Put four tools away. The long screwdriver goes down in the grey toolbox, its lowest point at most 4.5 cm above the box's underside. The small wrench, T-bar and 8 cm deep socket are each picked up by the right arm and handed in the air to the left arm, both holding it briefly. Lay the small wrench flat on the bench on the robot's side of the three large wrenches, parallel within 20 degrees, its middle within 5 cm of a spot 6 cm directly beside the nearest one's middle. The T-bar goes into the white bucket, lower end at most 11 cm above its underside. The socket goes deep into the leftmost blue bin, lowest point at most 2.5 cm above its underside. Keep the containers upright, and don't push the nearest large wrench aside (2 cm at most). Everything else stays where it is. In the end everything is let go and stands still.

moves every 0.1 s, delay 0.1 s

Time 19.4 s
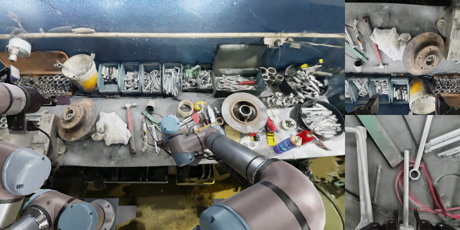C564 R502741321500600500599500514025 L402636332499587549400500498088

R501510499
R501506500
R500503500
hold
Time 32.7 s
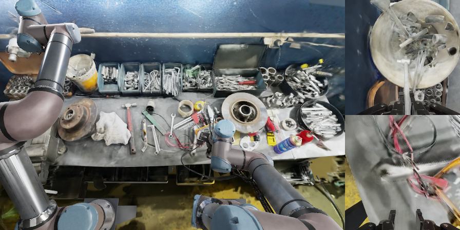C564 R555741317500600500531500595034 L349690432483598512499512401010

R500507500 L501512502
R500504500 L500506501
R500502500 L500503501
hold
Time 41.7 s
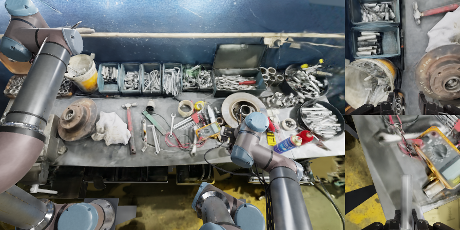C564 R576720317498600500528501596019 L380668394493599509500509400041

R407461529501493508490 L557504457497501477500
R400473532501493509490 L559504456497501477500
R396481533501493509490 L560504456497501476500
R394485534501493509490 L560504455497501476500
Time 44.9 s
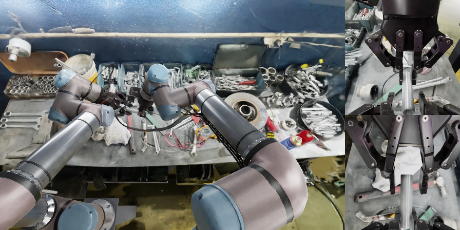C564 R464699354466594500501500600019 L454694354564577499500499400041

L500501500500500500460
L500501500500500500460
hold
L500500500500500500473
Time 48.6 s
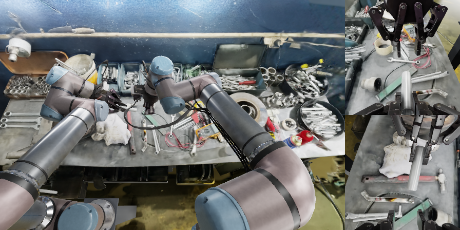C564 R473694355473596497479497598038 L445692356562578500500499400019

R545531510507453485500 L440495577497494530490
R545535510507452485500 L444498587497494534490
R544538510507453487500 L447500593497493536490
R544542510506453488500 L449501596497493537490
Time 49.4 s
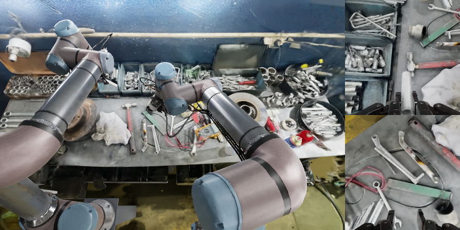C564 R494710359497600498416498555038 L418690396513599499511498401019

R529539507502468497500 L467524568498495525490
R526537506501471498500 L473532556499496520490
R522532505500476499500 L481536541499498514490
R519528504500480499500 L487538528499499509490
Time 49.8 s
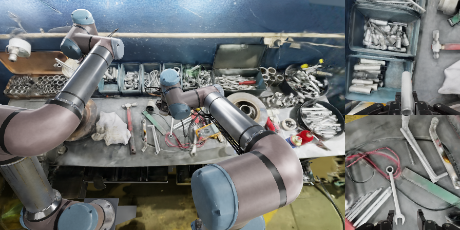C564 R501719361500600500404500529038 L409695413491600498516499401019

R515522503500484500500 L492534518499499505490
R512518502500488500500 L495529511
R508512501500492500500 L498520507
R505508501500495500500 L499513504
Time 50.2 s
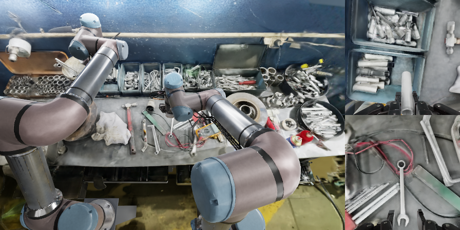C564 R505725362500600500401500514038 L407703419485599497517500401019

R503505501 L499508502
R502503500 L499506501
R501502500 L499504500
L499503500
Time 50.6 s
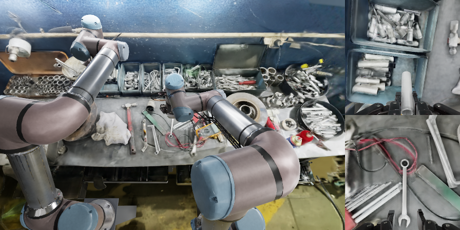C564 R506726362500600500401500512038 L407704419485599497517500402019

L500502499
L500502499
hold
hold
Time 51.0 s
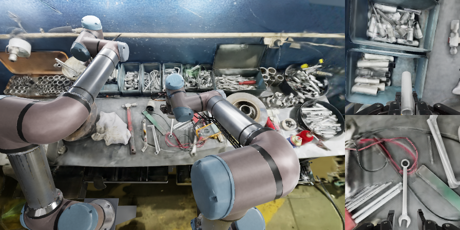C564 R506726362500600500401500511038 L407705419485599497518499402019

hold
hold
hold
R500507501500500500488 L500507500
R500513502500500500488 L501516500
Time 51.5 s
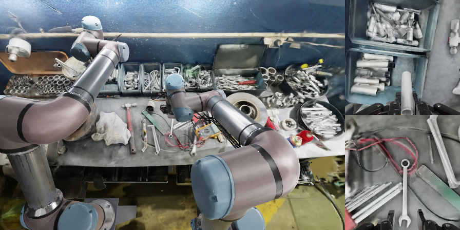C564 R506727362500600500401500511038 L407706419485599497518499402019

R500522503500500500488 L501528499
R500528503 L501538498500501501490
R500532503 L501545498
R500534502 L501548498
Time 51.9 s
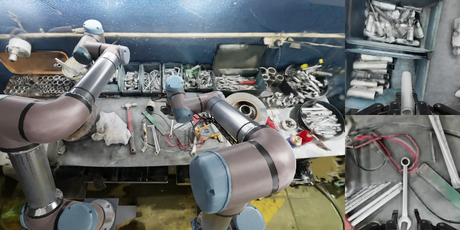C564 R506731363500600500401500512026 L407711419485599497517500402019

R500533501 L501547498
R500533501 L501544498
R500528500 L501537498
R500523500 L501530498
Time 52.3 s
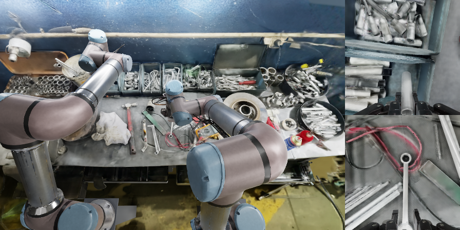C564 R506739363500600500401500512026 L407722419484599497517500401019

R500515500 L501520499
R500509500 L501512499
R500505500 L501507500
R500503500 L500504500
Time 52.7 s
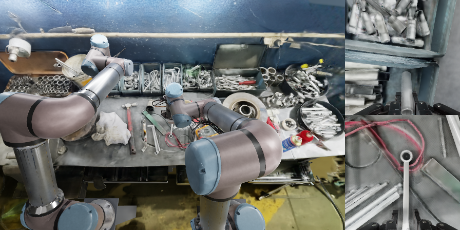C564 R506743363500600500401500512026 L407728418484599497517500401019

L500502500
hold
hold
hold
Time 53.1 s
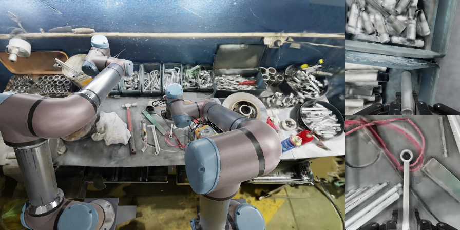C564 R506744363500600500401500512026 L407728418484599497517500401019

hold
R500499500500500500474 L500500500500500501517
R500499500500500500474 L500500500500500501517
R500499500500500500474 L500500500500500501517
L500500500500500501517
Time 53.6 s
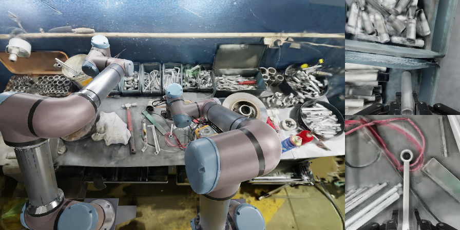C564 R506744363500600500401500511019 L407728418483599497517500401022

R500498500500500500488 L500500500500500500512
R500498500500500500488
R500498500500500500488
R500498500
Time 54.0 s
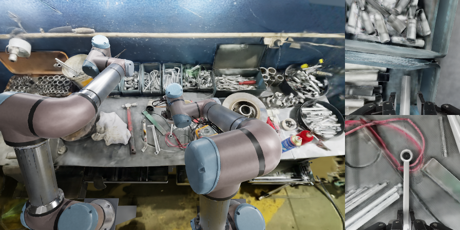C564 R506744363500600500401500511012 L407728418483598497517500401036

hold
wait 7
R500491500 L500491500
R500481500 L500482500
R499460500 L501461500
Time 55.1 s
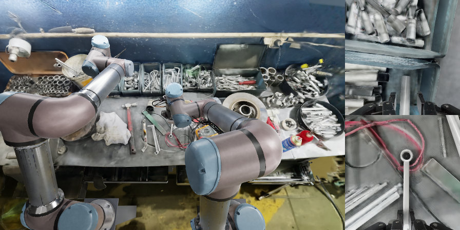C564 R506743363500600500401500511012 L407728418483599497517499401036

R499441499500501500490 L501440501
R489423497499511501490 L501420500
R480411494498520502490 L501407498
R465415491496535504490 L504402485501501495500
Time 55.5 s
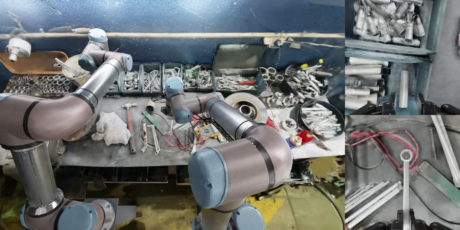C564 R505730363500600500401500514012 L407717418483599496517499401036

R454423488495546506490 L507401471501502491500
R446439486494554507490 L513414450502504483500
R441452485493559507490 L517427432502505478500
R439464484493560507490 L523442418503506473500
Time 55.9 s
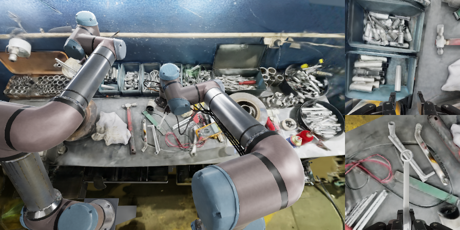C564 R496712361495600497412497547012 L409694412490599497515499401036

R438472484493561507490 L528453409503506470500
R441477485494558507490 L534460406503507469500
R444481486494555507490 L539464404503507468500
R450484488495549506490 L543469404503507468500
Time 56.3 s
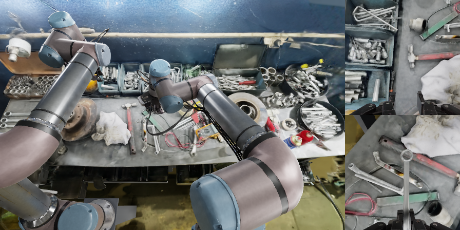C564 R481704357488599496446497584012 L415682391514599499510497400036

R455486490495544506490 L546471405503507468500
R462489491496537505490 L551485411503507470500
R468491493496531504490 L556498417503506472500
R475494494497524503490 L556518435503505478500
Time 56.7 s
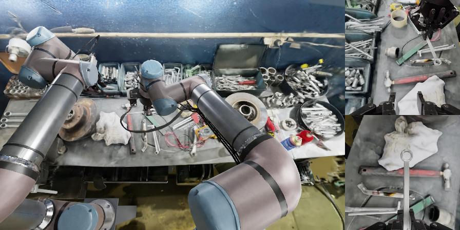C564 R470700355482598498481498598012 L426676368539592499503498400036

R481496495498519502490 L555533451502503484500
R487498497499512501490 L550542469502502490500
R492499498499507501490 L544547481501501494500
R495500499499504501490 L536544490501501497500
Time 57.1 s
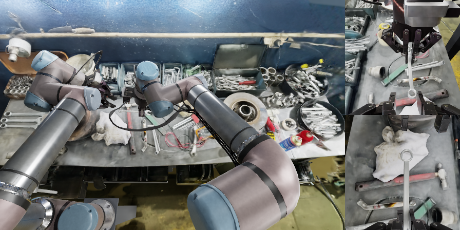C564 R465699354480598500498500600012 L439683356553585499500499400036

R497501500 L530539494
R498501500 L523532497
L518525498
L512516499
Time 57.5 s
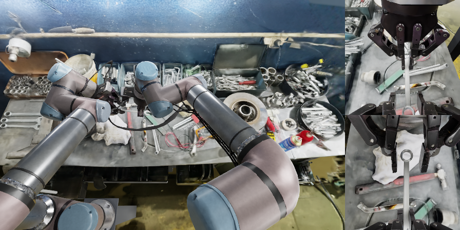C564 R465699354479598500500500600012 L446693354554584500499500400036

L507510500
L504505500
L502502500
hold
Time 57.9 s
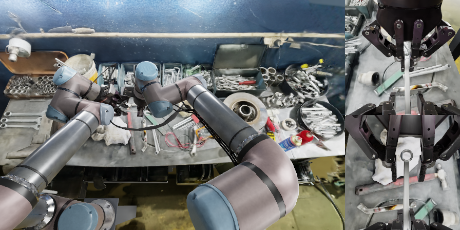C564 R464699354479598499501501600012 L449696354554584500499500400036

hold
hold
L500500500500500500465
L500500500500500500465
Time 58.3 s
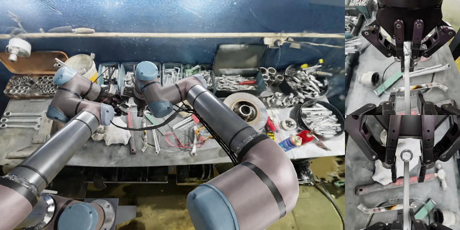C564 R464699354479598499501501600012 L449696354554584500499500400036

L500500500500500500465
hold
L500500500500500500478
L500499500500500500491
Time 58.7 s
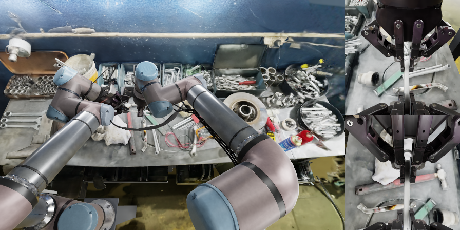C564 R464699354479598500501501600012 L449696354554584500499500400010

L500499500500500500491
L500499500500500500491
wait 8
R500500500500500500518
R500500500500500500518
R500500500500500500518
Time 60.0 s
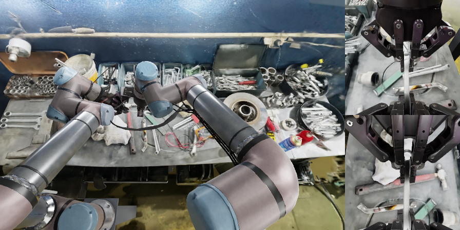C564 R464699354479598499501501600012 L449696353554584499499500400010

R500500500500500500518
R500500500500500500510
hold
hold
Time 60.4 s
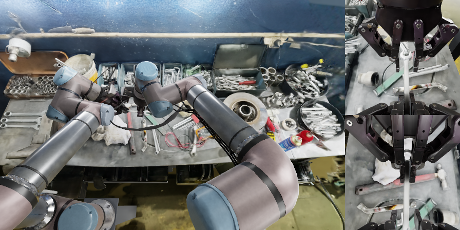C564 R464699354479598499501501600030 L449696354554584500499500400010

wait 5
R501498500
R501497500
R502490500 L499500500
R504483500 L497500500
R508474500501500499500 L484497499
R513467499 L471494499500500499491
R524463498500500496500 L448489498
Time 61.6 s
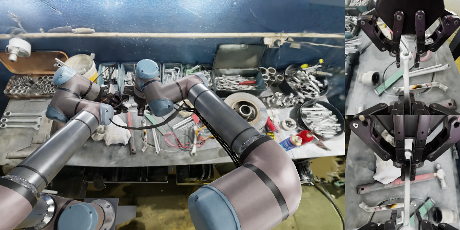C564 R465695353479598499501501600030 L448696354554584500499500400010

R533462498500500494500 L429484497499500498491
R542467497500500492500 L412481496499500497491
R547472496500500491500 L400479494499500497491
R548478496500500491500 L393479493500500497491
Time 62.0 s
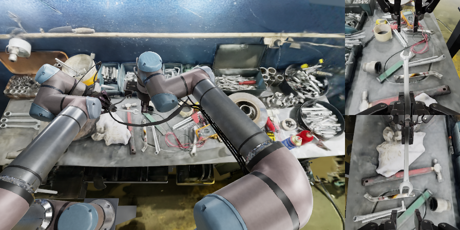C564 R473687353484599499501501600030 L432692353555583500499500400010

R548482496500500491500 L390481492500500497491
R545486496500500492500 L388484492500500497491
R542488496500500492500 L387487491500499497491
R538491496500500493500 L386490491500499497491
